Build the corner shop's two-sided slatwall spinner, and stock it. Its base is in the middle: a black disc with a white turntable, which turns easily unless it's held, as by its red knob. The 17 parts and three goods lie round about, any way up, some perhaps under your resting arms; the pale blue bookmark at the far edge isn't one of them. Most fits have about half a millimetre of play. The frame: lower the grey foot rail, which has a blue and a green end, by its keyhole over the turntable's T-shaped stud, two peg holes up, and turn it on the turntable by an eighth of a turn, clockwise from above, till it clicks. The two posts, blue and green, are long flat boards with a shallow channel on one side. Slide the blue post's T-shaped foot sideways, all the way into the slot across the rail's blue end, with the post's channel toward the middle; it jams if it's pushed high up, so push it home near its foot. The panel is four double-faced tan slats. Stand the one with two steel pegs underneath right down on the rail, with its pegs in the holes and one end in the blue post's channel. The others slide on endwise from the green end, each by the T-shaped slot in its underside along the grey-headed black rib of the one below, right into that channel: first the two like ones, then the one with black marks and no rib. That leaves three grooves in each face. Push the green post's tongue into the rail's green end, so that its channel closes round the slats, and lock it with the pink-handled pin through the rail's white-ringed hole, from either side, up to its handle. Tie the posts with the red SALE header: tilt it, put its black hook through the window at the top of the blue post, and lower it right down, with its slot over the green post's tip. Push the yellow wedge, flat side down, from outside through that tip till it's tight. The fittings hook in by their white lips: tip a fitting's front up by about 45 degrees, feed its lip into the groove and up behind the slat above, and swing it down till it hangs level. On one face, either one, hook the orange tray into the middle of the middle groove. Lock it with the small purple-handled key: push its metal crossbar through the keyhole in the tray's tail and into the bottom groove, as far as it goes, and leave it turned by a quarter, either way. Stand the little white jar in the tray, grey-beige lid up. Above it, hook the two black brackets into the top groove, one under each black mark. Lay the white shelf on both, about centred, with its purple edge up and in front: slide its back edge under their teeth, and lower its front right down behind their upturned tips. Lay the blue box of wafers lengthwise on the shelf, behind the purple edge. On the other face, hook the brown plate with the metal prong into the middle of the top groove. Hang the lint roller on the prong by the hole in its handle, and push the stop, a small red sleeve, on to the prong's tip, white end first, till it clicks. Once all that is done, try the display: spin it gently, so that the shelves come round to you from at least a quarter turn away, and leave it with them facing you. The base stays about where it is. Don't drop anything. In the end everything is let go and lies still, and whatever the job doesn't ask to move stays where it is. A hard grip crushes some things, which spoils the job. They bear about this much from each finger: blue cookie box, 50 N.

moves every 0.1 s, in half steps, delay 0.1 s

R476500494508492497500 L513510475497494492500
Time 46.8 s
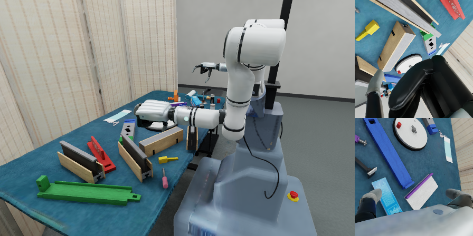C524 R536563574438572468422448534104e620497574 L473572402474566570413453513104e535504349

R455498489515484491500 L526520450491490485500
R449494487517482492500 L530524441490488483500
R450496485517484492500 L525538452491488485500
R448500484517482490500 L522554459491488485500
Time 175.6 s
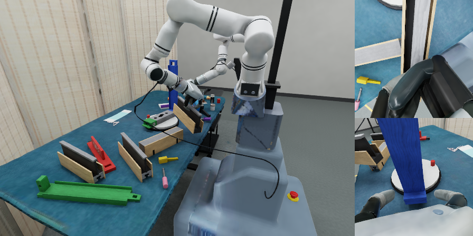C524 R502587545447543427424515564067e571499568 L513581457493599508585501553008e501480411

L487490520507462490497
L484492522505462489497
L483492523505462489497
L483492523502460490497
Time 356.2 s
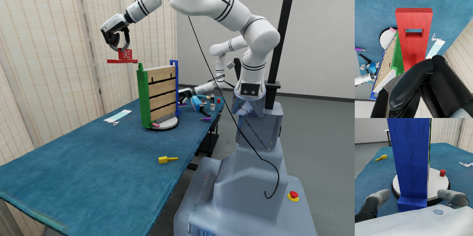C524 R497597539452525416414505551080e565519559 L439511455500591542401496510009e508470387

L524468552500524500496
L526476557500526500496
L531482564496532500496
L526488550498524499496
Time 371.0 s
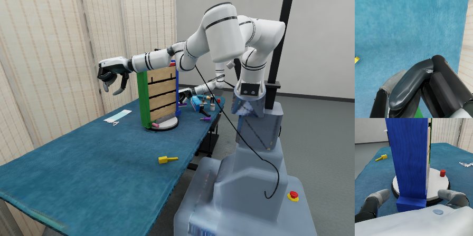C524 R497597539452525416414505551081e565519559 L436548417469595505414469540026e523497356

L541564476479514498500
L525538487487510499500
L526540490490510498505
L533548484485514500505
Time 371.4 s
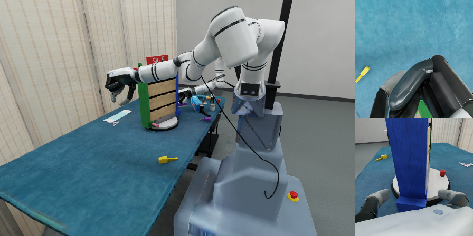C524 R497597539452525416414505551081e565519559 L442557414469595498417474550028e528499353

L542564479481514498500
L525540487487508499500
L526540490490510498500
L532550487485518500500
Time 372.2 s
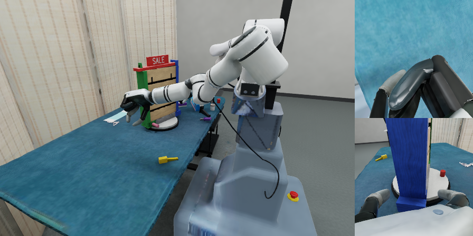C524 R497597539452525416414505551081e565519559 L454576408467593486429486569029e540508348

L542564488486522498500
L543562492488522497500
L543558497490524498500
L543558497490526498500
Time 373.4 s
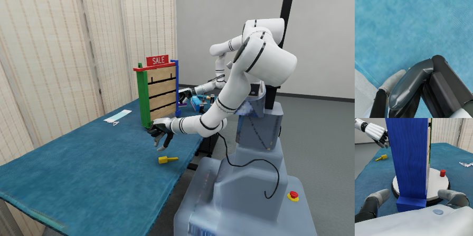C524 R497597539452525416414505551081e565519559 L478604409471595491463498593029e541511348

L514512502501508498500
L512510503501506498500
L511508505501506498500
L511508505502504496500
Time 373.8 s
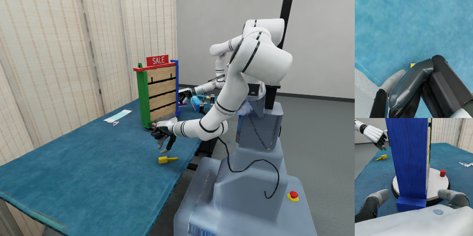C524 R497597539452525416414505551081e565519559 L481607408472596492467498594029e539511349

L511508505502504496500
L511508505501506498500
L507504505
L503500503
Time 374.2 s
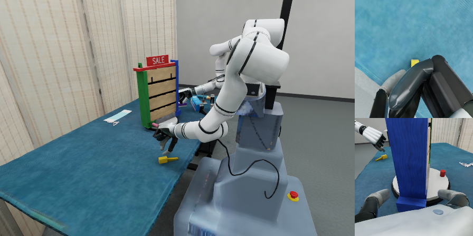C524 R497597539452525416414505551081e565519559 L484609409474596493470498595029e537511349

hold
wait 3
L495516502
L491530501
L492534499
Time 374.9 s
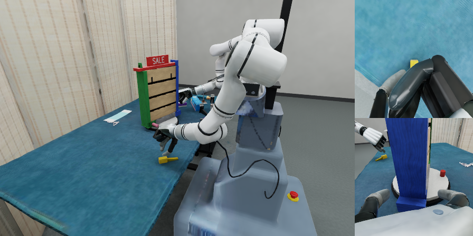C524 R497597539452525416414505551081e565519559 L483611409474596494470498595029e537513350

L494526499
L496516500
L496512500
L496514500
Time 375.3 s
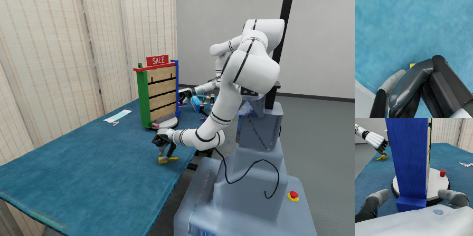C524 R497597539452525416414505551081e565519559 L482615409474596494470498595029e536517352

L497516501
L497510501
L498510499
L496512498
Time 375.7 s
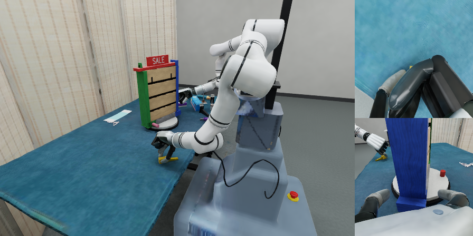C524 R497597539452525416414505551081e565519559 L481618409474596494470498595029e535520353

L498510499
L499502502500500500468
L499500502500500500468
L500500500500500500490
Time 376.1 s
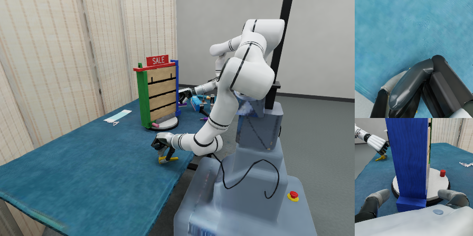C524 R497597539452525416414505551081e565519559 L481619409474596494470498595015e535520354

L500500500500500500490
L500500500500500500490
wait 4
L500478500
L500456500
L497444497
L498446495
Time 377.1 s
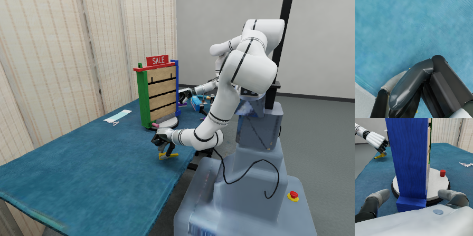C524 R497597539452525416414505551081e565519559 L481614409474596494471498596015e535516352

L498468495
L498490495
L502500496
hold
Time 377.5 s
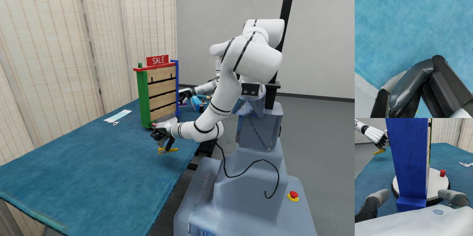C524 R497597539452525416414505551081e565519559 L481608409474596494471498596015e535510350

L500500496
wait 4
L483462519500492500490
L466424538500484500490
L458404552503484499490
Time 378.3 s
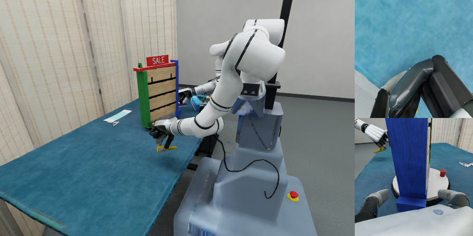C524 R497597539452525416414505551081e565519559 L478603411474596492466499594015e536508349

L462410547502484496490
L462410549501484498490
L464412552502484496490
L467410562506484492490
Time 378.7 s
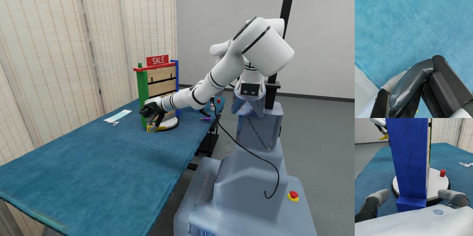C524 R497597539452525416414505551081e565519559 L469585419473595487457500590015e537501349

L456404557502484494490e402382567
L454406550501484498490
L457414549500486500490
L454412552499486502490
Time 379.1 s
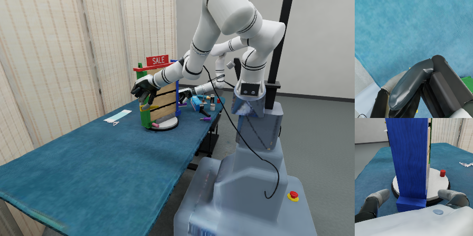C524 R497597539452525416414505551081e565519559 L460566430478597487446500584015e522481361

L454412552499486502490
L452414556500488500490
L450416555500488500490
L451418559500488500490
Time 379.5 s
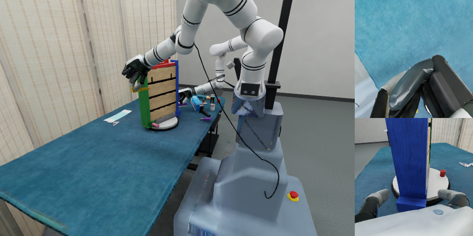C524 R497597539452525416414505551081e565519559 L450548441480597484438500578015e517465376

L452420562500486500490e505442589
L451424568500486500490e505452594
L451428573500488500490
L467460566503490499490
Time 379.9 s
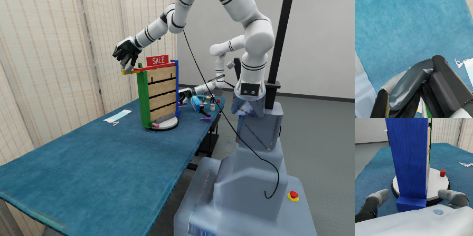C524 R497597539452525416414505551081e565519559 L440532453481596480430501572015e517454393

L483486554503494499490
L489500536499496497490
L489496530
L493498521500496500490
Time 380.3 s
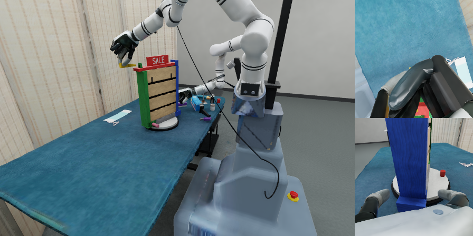C524 R497597539452525416414505551081e565519559 L435528463482596480427501569015e516453404

L503506514
L509510510
L510512511
L510510513
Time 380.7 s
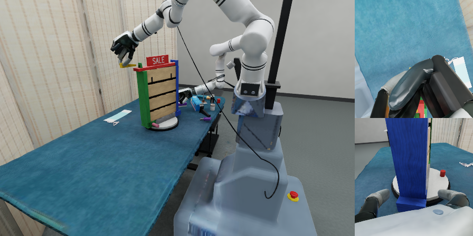C524 R497597539452525416414505551081e565519559 L435529465483597480426501567015e516454407

L510510511
L510510511
L507508509
L504504506
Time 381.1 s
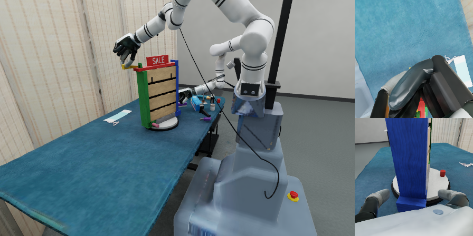C524 R497597539452525416414505551081e565519559 L437531467483596480426501567015e515454408

L503500503
hold
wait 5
L504502502501502498490
L509502504502504496490
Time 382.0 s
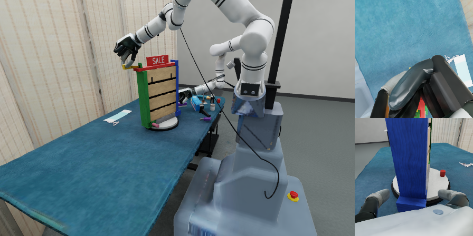C524 R497597539452525416414505551081e565519559 L438531467483596480426501568015e515454409

L506500502
hold
hold
hold
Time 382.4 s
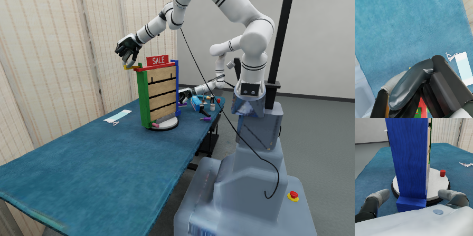C524 R497597539452525416414505551081e565519559 L439531468484597481428502569015e515454408

L502500501
L505500504
L508500508
L509500510
L508502508
L505502504
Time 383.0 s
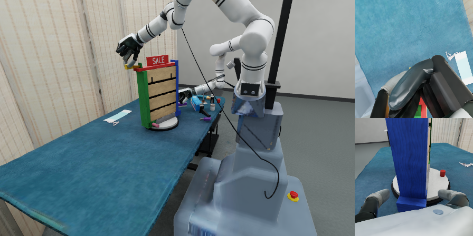C524 R497597539452525416414505551081e565519559 L440531469484597481427501569015e515454409

hold
hold
hold
hold
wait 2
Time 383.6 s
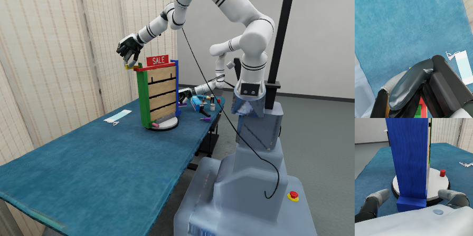C524 R497597539452525416414505551082e565519559 L440531469484597481428501569015e515454409

hold
L508500508
L514500517
L519502521
L516502518
L509500510
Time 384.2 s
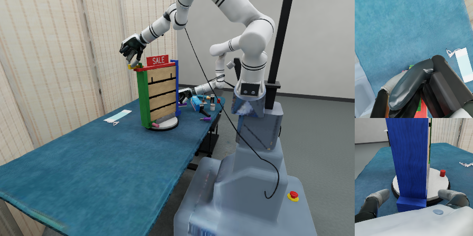C524 R497597539452525416414505551082e565519559 L443531473484597481428501569015e516454411

L507500509
L509500508
L510500511
L510500513
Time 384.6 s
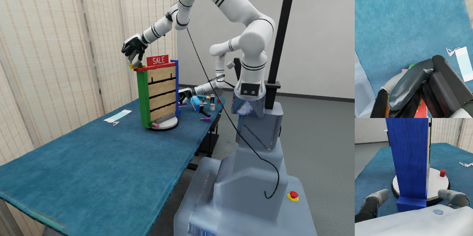C524 R497597539452525416414505551082e565519559 L444531474484597481427501568015e516454413

L513500516
L513500514
L512502514
L508502512
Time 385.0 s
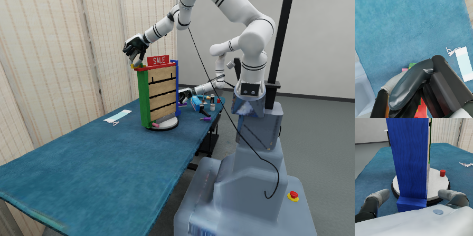C524 R497597539452525416414505551082e565519559 L446531475483597480427501568015e516454414

L507502509
L507502509
L507502509
L507502509
L507502509
L505502509
L506502507
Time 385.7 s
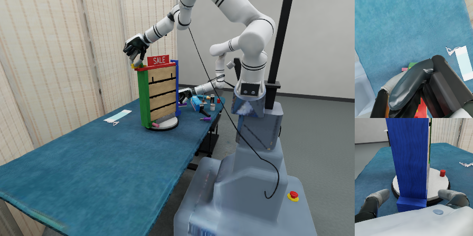C524 R497597539452525416414505551082e565519559 L446531476483597480427501568015e516454414

L505502504
L505502504
L505502504
L505502504
L505502504
L505502504
L505502504
L505502504
L505502504
L505502504
L503502503500500500524
L502500501500500500524
L500500500500502500514
L487496486498496504505
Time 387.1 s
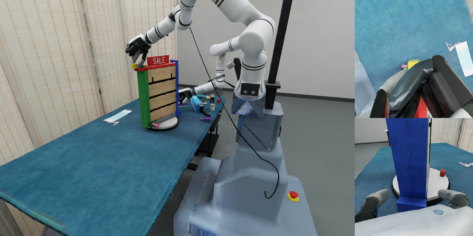C524 R497597539452525416414505551082e565519559 L448532478484597482429502570027e516454414

L486496481498494504500
L488496482497494503500
L487496484
L487494486
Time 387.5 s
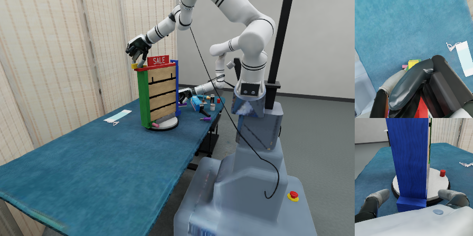C524 R497597539452525416414505551082e565519559 L448531478484597481429502570027e516454414

L490498487
L494500493
L496500494
L497500497
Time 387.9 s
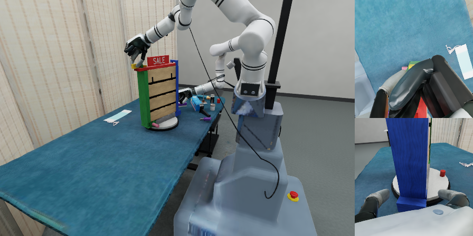C524 R497597539452525416414505551082e565519559 L447531477483597481427501569027e516454414

hold
hold
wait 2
R499496513515496496500 L505478504
R498492525530492491500 L508456508
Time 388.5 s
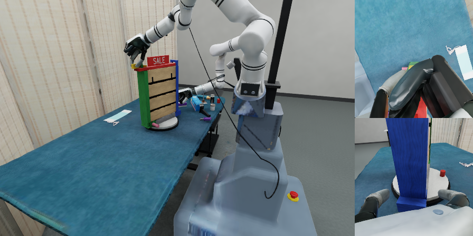C524 R498597539453527416413505550082e565517559 L447531476484597480427502568028e517453414

R494486534535492489500 L508440517
R495488533535492489500 L510442517
R496488535535492489500 L507464514
R495488537535492489500 L503486508
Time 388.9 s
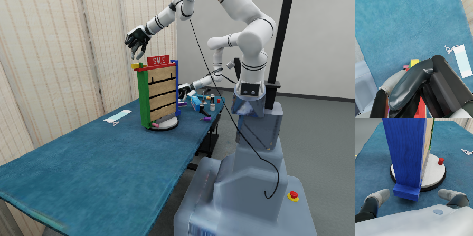C524 R497595545461551424411499545082e560507558 L448521478483596479427502568028e520450414

R495488541535492489496 L502498501
R494488543537492490500
R493490547537492490494 L501496503
R493490547535492489500 L501496503
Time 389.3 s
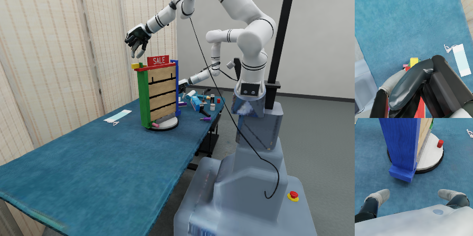C524 R496593554470573439408494538082e556497555 L448521478484597480427502568028e520450414

R494490550535494489493 L499496502
R493490551535494489495e492470488
R494492554535492489493e494476489
R491492557534492491494
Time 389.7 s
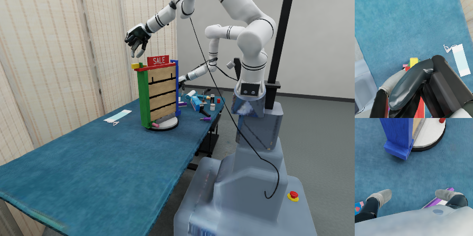C524 R495592564480589459405493531072e553491552 L448520478483597480427502568028e520450414

R490496559537492490491
R493498558535492489494
R494502554535492489492
R493504556537492490494
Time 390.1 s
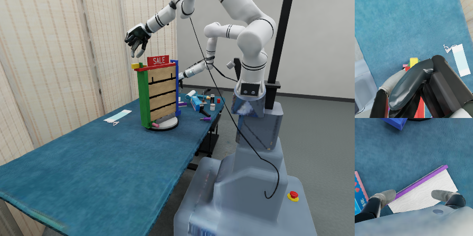C524 R493591577489598483403493523058e551490548 L448520478483597480427501568028e520450414

R494506550535492489493
R494508550535492489495
R494510545535492489500
R496512544535492489500
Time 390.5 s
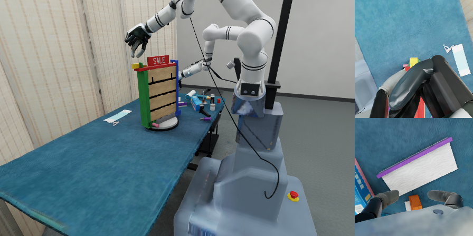C524 R492592588497599510401496515048e548493543 L448520478483597480427501568028e520450414

R496512540535492489500
R497514538535492489500
R495516531535492489500
R499516528533492490500
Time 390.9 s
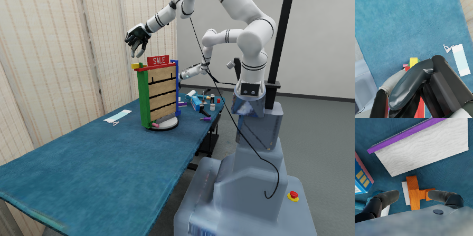C524 R491594597504593536400501508048e545500539 L448520478483597480427501568028e520450414

R498510514519496495500
R500508515518496495500
R499510517522496494500e502528494
R502514516520496493500
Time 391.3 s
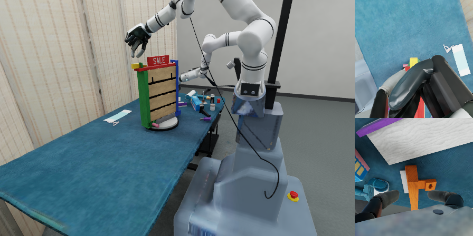C524 R491596601506585553400505504048e544507535 L448520478483597480427501568028e520450414

R501510507510498498500
R501506509512498497500
R502508512515496496500
R502512510515496496500
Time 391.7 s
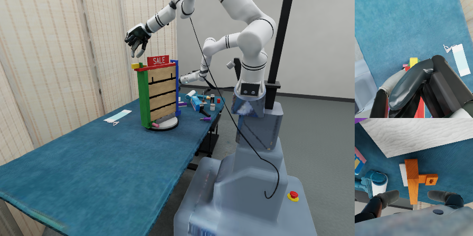C524 R491597603507578562400508503047e545512534 L448520478483597480427501568028e520450414

R502510512518496495500
R499508506512498497500
R501506503
hold
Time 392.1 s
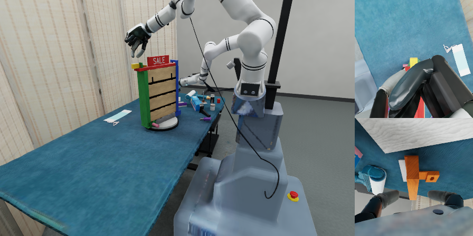C524 R491599605508571570401510501047e546516533 L448520478483597480427501568028e520450414

hold
hold
R505514513
R506524522
R508526523
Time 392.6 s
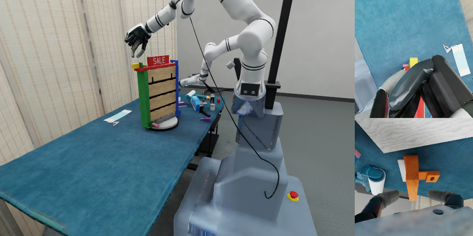C524 R491601607508571570400510502047e547518534 L448520478483597480427501568028e520450414

R504520517
R501516513
R502514510
R502512510
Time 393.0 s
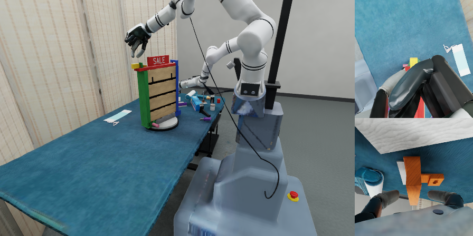C524 R492604610508571570401510502047e550523537 L448520478483597480427501568028e520450414

R501508507
R501508507
R501510507
R503512508
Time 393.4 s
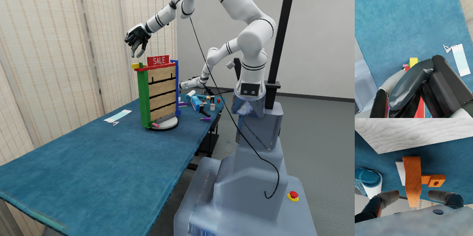C524 R492606612508571570401510502047e552525539 L448520478483597480427501568028e520450414

R501508503498500499460
R500502500498500499460
R498500499500500500483
R498500499500500500483
